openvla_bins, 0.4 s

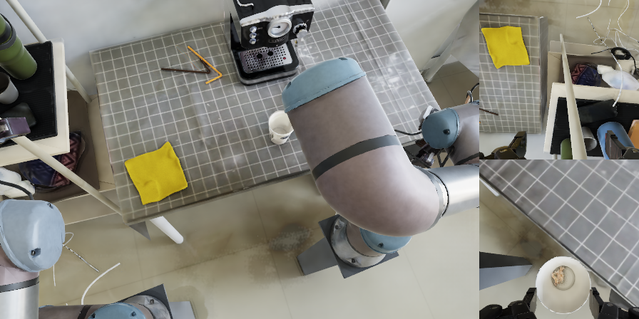R 489 -18 1012, -15 29 95, 56 -76 32, 63. L -431 -39 641, -17 -10 98, -94 30 -13, 87. Camera 1743, 0 -36 -93

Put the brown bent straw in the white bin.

49 79 118 121 144 100 180 128 128 128 128 128 128 255
